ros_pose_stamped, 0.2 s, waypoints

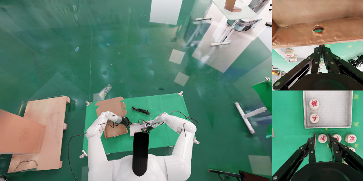R 329 -84 37, -1 35 -94, 100 1 -1, 32. L 410 56 25, 1 -45 -89, 100 2 0, 2. Camera 55 0 1442, 48 -2 -88, -7 -100 -2
right_pose: {position: {x: 0.3291, y: -0.0843, z: 0.0366}, orientation: {x: -0.694, y: -0.698, z: -0.120, w: 0.128}}
right_gripper: {position: 0.0316}
left_pose: {position: {x: 0.4099, y: 0.0561, z: 0.0248}, orientation: {x: 0.682, y: 0.694, z: -0.161, w: 0.166}}
left_gripper: {position: 0.0017}

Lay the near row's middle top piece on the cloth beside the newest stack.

right_pose: {position: {x: 0.3224, y: -0.0440, z: 0.0546}, orientation: {x: -0.692, y: -0.702, z: -0.115, w: 0.121}}
right_gripper: {position: 0.0302}
left_pose: {position: {x: 0.4096, y: 0.0568, z: 0.0246}, orientation: {x: 0.685, y: 0.691, z: -0.163, w: 0.162}}
left_gripper: {position: 0.0000}
